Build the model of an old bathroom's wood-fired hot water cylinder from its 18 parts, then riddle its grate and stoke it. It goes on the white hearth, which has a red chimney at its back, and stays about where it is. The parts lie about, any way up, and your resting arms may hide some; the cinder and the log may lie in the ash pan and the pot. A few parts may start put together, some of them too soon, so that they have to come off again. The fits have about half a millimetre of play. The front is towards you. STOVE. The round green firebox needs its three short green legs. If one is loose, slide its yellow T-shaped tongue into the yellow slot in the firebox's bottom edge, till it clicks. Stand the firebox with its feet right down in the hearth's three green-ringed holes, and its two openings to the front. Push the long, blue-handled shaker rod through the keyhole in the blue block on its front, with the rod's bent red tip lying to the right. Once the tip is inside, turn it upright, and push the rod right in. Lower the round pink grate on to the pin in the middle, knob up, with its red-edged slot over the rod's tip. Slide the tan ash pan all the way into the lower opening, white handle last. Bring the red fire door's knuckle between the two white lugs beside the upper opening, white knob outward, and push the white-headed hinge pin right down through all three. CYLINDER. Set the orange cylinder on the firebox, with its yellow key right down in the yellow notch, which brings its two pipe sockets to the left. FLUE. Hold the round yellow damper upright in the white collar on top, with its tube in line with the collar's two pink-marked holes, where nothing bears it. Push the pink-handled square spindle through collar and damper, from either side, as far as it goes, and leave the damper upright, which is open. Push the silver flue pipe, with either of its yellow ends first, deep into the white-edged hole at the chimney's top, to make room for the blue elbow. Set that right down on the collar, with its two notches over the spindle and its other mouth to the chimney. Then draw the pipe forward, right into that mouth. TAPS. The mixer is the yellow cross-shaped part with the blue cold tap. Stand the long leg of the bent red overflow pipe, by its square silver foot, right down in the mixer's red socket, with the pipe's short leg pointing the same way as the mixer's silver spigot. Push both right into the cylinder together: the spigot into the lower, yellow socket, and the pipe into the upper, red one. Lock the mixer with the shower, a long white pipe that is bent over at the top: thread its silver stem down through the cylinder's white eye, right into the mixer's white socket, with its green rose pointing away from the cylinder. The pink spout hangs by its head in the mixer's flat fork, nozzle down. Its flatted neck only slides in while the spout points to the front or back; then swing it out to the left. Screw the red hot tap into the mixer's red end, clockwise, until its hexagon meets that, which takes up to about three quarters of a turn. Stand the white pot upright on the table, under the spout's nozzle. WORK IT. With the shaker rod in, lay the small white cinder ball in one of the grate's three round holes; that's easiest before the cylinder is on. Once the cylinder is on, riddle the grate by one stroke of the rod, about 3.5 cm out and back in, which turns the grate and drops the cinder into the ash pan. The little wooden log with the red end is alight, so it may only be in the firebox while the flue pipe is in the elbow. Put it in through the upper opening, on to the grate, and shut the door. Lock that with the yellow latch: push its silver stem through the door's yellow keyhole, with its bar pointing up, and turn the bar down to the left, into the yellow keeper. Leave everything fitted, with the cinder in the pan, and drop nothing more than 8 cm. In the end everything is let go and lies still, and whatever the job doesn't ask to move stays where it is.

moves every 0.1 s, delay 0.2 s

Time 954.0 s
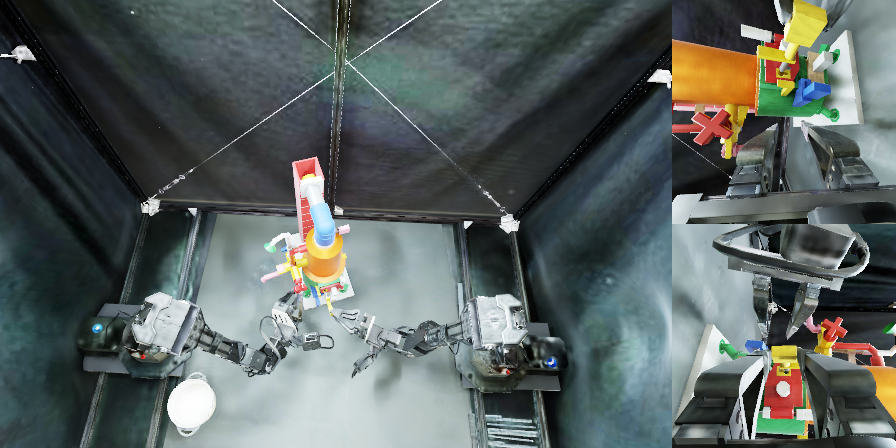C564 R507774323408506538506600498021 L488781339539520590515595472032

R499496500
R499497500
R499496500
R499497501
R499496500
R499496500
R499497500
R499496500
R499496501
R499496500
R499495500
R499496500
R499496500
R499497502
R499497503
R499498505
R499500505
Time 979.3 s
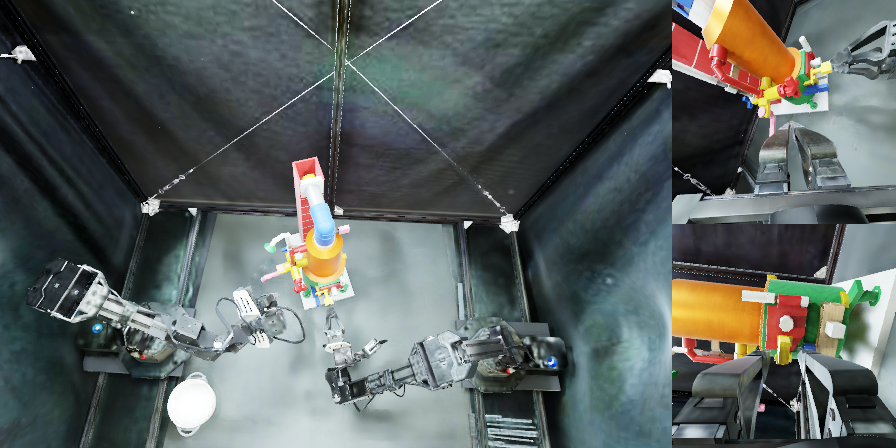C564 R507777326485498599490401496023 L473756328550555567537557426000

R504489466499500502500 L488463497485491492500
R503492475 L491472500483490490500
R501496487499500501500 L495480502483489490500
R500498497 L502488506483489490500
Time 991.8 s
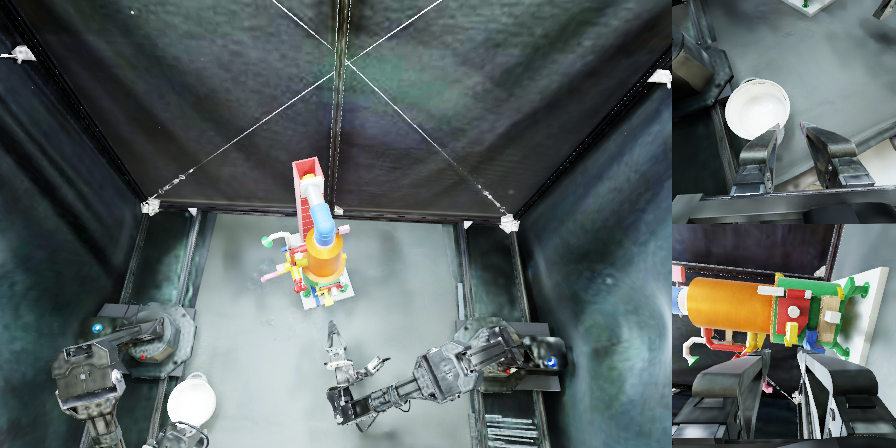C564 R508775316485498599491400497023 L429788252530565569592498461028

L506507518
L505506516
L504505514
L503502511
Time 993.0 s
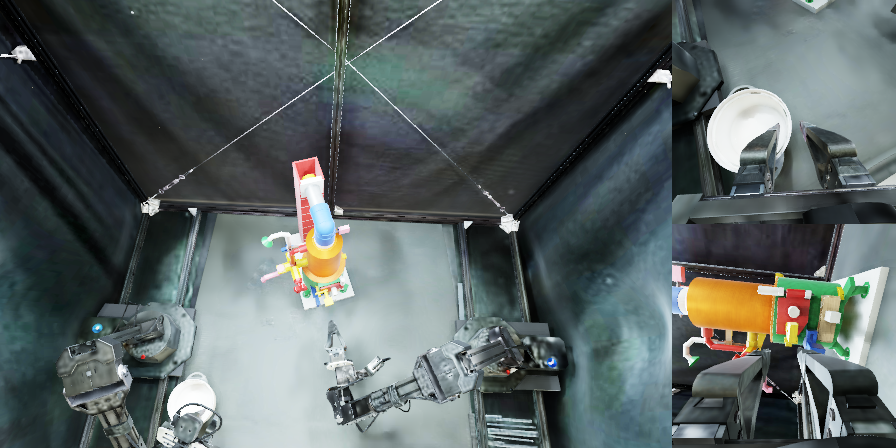C564 R508775316485498599491400497023 L433795261530566569592498462028

L499499505
L499499505
L499499505
L499499505
L499499505
L499499505
L500499505
L500499505
L499499505
L500499505
L499499505
L499500506502499501500
L499500507
L499501508503498502500
L499502510503498502500
L500501507502498501473
L500499505501499500473
L500499504501499500486
L500499504
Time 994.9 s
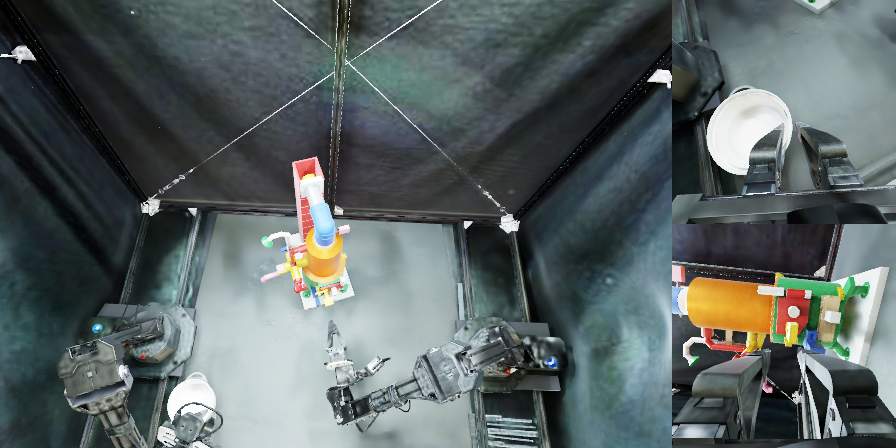C564 R508775316485498599491400497023 L433795262529565570593499463009

L500500504
L500499504
L500499504
L500499504
L499499504
L500500504
L500500504
L499499504
L500499504
L500499504
L500499503
L500484501500500500499
L501468499499500500499
L507461510499504500499
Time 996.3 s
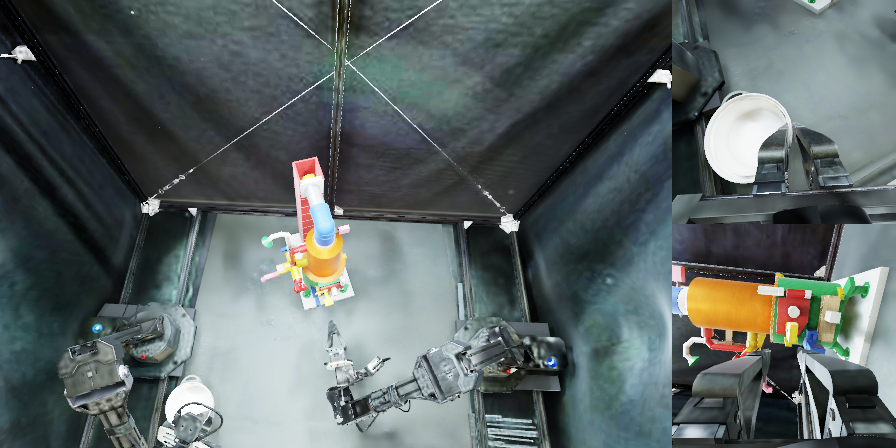C564 R508775316485498599491400497023 L433795262529565570593499463003

L512461522499508500499
L516475534500510500499
L518486540500509499499
L518494539500508499499
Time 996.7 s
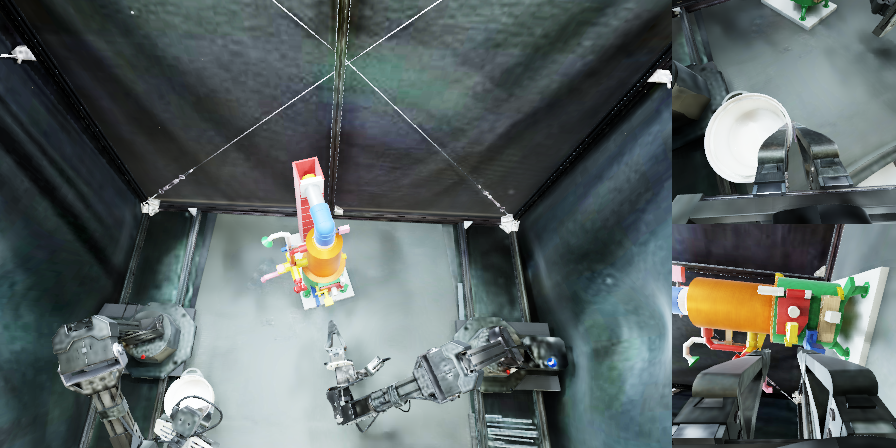C564 R508775316485498599491400497023 L435783265533566568590498457003

L519499540500508500499
L519502540500507500499
L519504538500507500499
L518506539501507500499
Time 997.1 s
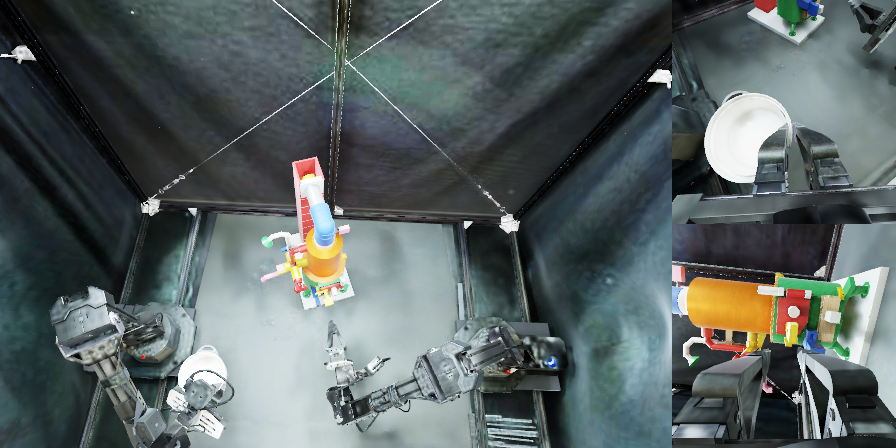C564 R508775316485498599491400497023 L442781278540566563585497448003

L518507539501507500499
L517507538501506500499
L517507538500506500499
L517508539501507501499
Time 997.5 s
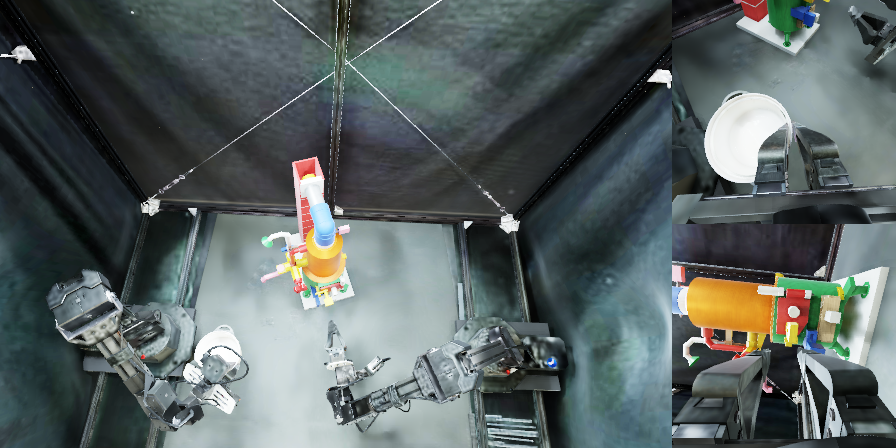C564 R508775316485498599491400497023 L449783290546566560581497442003

L516509538501506501499
L516509538501506501499
L517509538501507501499
L516509537501507501499
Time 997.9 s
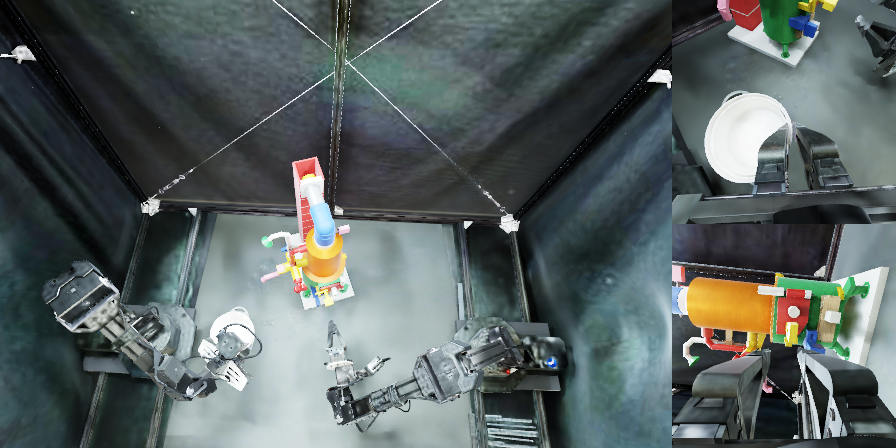C564 R508775316485498599491400497023 L456785303550566556577496436003

L515510537501507501499
L516510536500507501499
L514510536501506502499
L507508523501504502499
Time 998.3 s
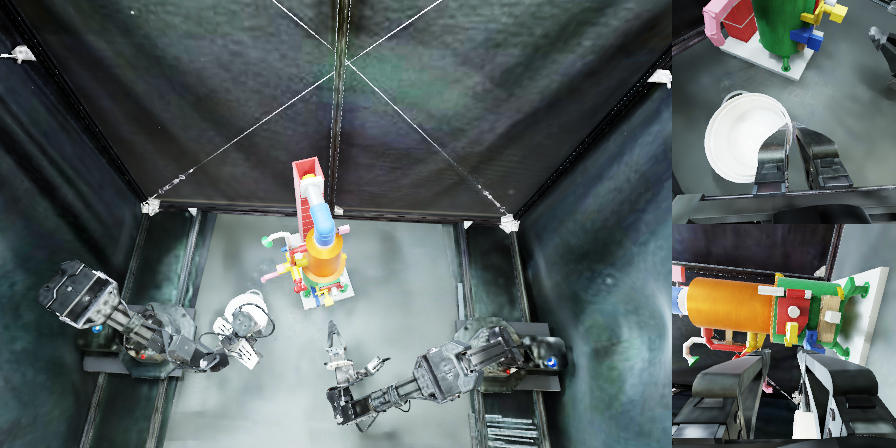C564 R508775316485498599491400497023 L463787315554566552572495431003

L507506518501504502499
L508506516501505502499
L508505519500504501499
L507504516500503501499
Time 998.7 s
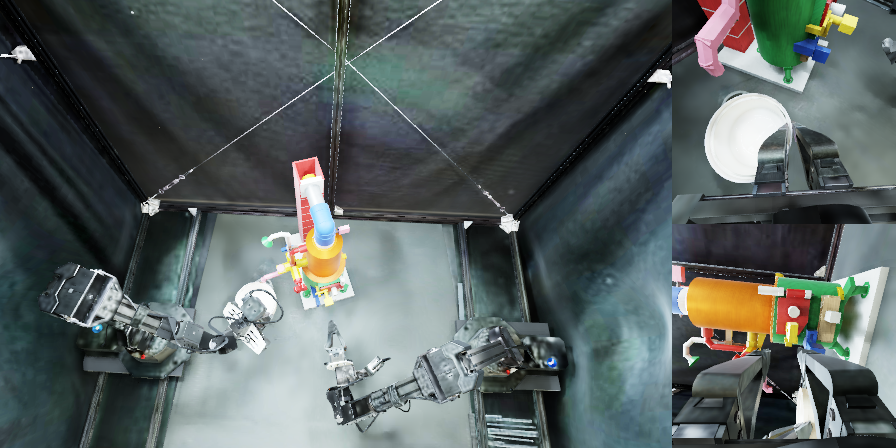C564 R508775316485498599491400497023 L468789323557566549568495427003

L506503512
L506503510500502500499
L507501508
L506501509
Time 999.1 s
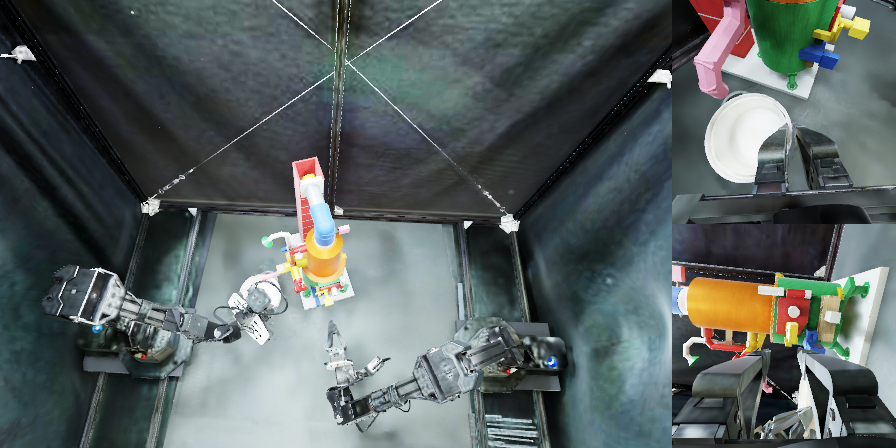C564 R508775316485498599491400497023 L470790329558566547566496425003

L506501508500501500499
L505501506
L503500504
L501500501
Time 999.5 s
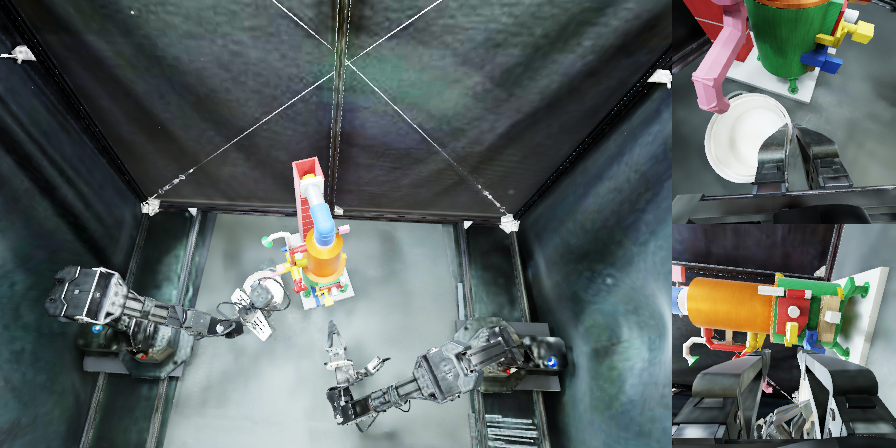C564 R508775316485498599491400497023 L472790331559566546565496424003

hold
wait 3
L500505502
L499511502
L498512503
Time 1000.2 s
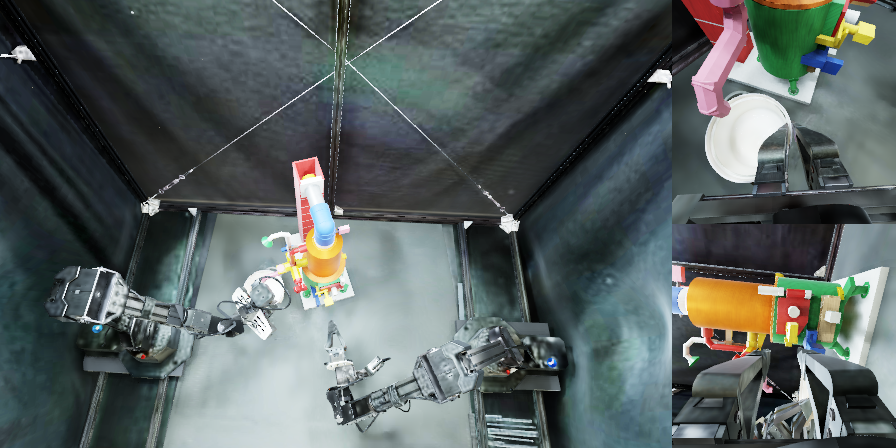C564 R508775316485498599491400497023 L472790331559566546564495424003

L497511502
L495512502
L495512502
L495511502
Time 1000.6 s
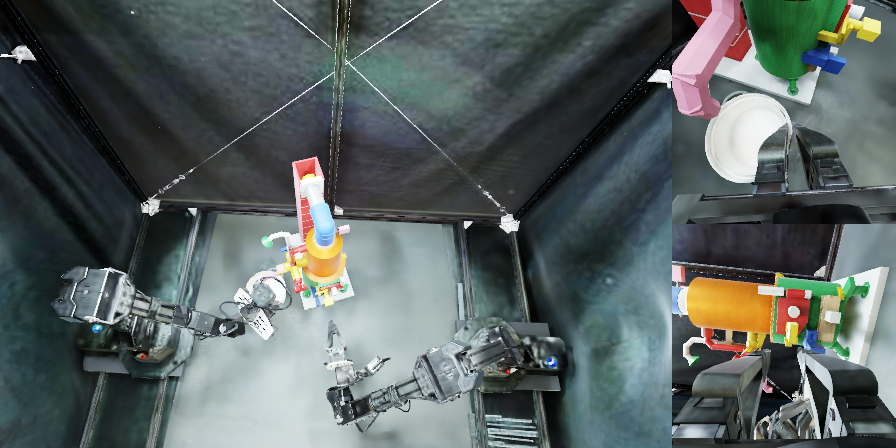C564 R508775316485498599491400497023 L473793332560566546564494424003

L495507501
L496504500
L496504500
L496504499
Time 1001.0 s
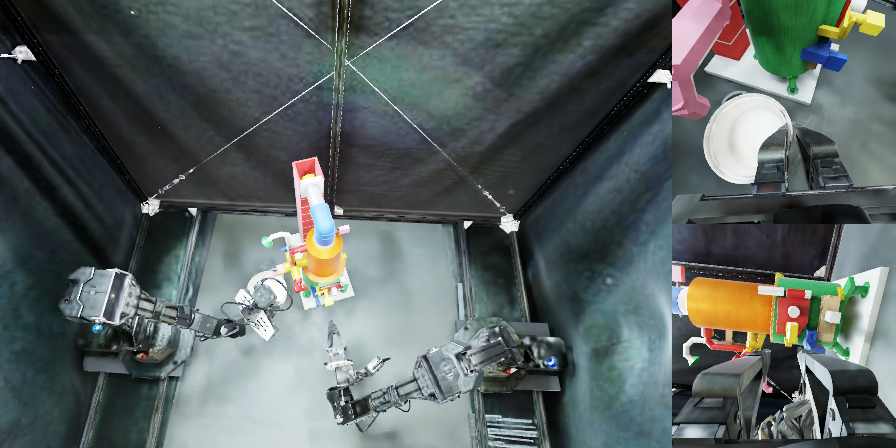C564 R508775316485498599491400497023 L474794332560565546564495423003

L497503499
L498503500
L497503500
L497503500
L497503499
L498503499
L497504499
L497503499
L497503500
L497503499
L498503499
L497503499
L498503499500500501525
L497503499500500501525
L498503500500500501517
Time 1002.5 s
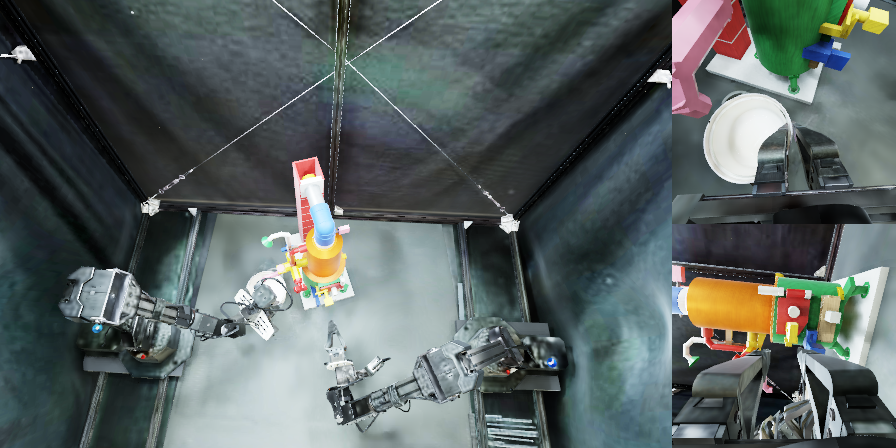C564 R508775316485498599491400497023 L473794332560566546564496423003

L498502500
L498502499
L498502499
L498502500
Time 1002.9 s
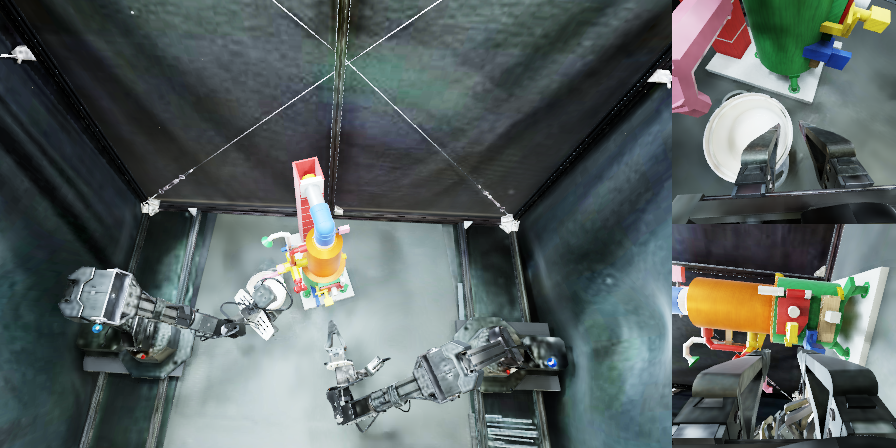C564 R508775316485498599491400497023 L473795332559566546564496424026

L492494495
L486486490
L481479484
L477480480
L473479479
L472478478
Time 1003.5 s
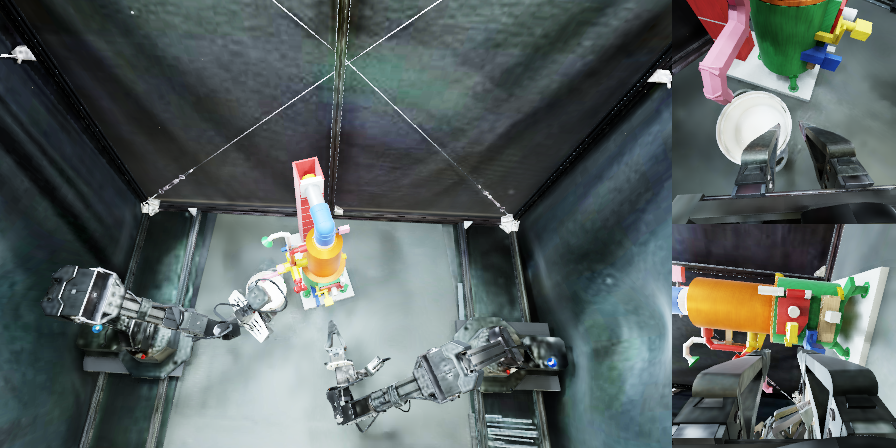C564 R508775316485498599491400497023 L469789329559565547565496424026

L481487485
L490496493
L495502499
L497503499
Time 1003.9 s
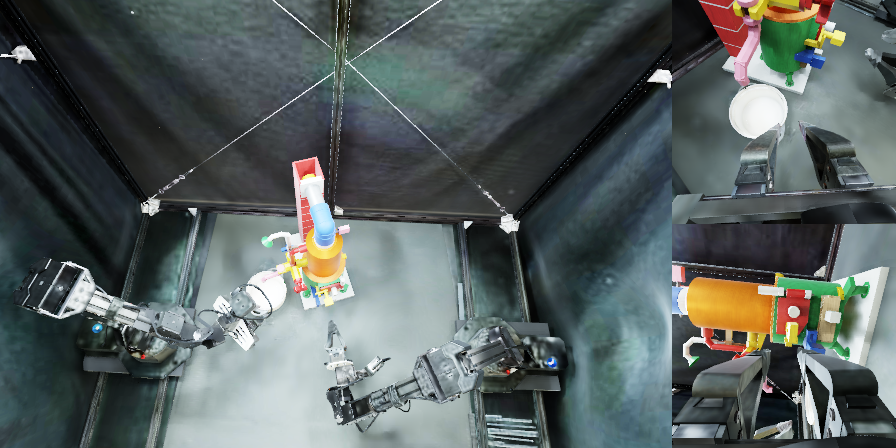C564 R508775316485498599491400497023 L463781323560565546565494424026

L497503499
L498503499
L498502500
L498503499
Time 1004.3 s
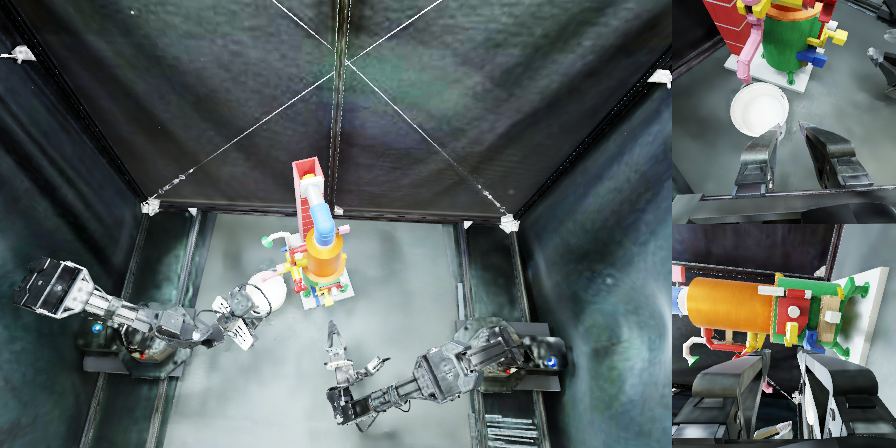C564 R508775316485498599491400497023 L462781323559566546565495424026

L498503499
L498502499
L498503499
L498503500
L498503499
L498503499
L498503499
L498503499
L498503499
L498503500
L498502500
L499502499
L499502499
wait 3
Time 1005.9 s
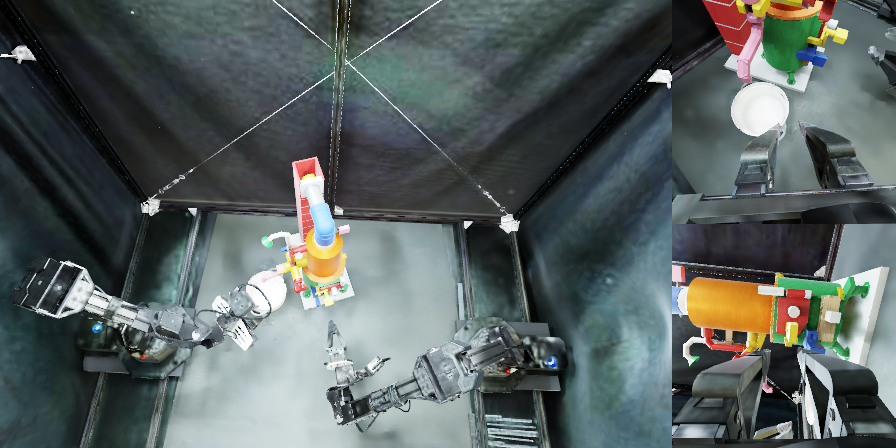C564 R508775316485498599491400497023 L462781323559566547565495424026

hold
hold
hold
hold
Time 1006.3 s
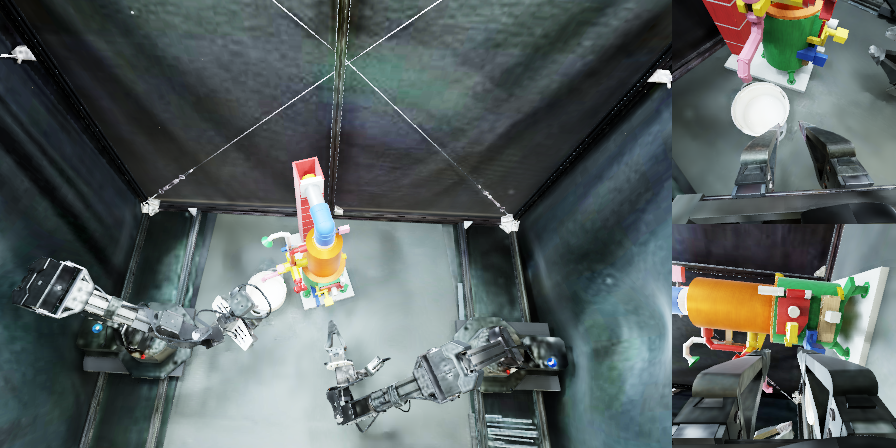C564 R508775316485498599491400497023 L462781323559566547565495424026

done
